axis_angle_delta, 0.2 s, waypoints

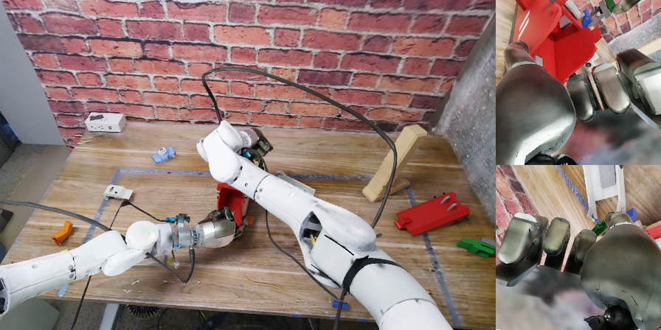R 691 -21 160, -1 -47 -88, -100 3 0, 24, tips 1 -144 244, 1 -177 246, 12 -136 156, 36 -137 150, 50 -146 133. L 578 70 70, 96 -13 -25, -14 -99 1, 73, tips -50 131 231, -50 219 227, -16 150 130, 6 152 125, 21 163 111. Camera 35 -25 880, 68 4 -74, 7 -100 0

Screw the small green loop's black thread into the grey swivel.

right rotation: -0.45 0.33 -0.83 0.1; gripper: 0.0; index: 0.0 0.0 0.0; ring: 0.0 0.0 0.0
left position: 0.0 0.1 -0.2; rotation: 0.72 0.69 0.07 0.5; gripper: 3.0; thumb: 0.0 0.0 0.0; index: 0.0 0.0 0.0; middle: 0.0 0.0 0.0; ring: 0.0 0.0 0.0
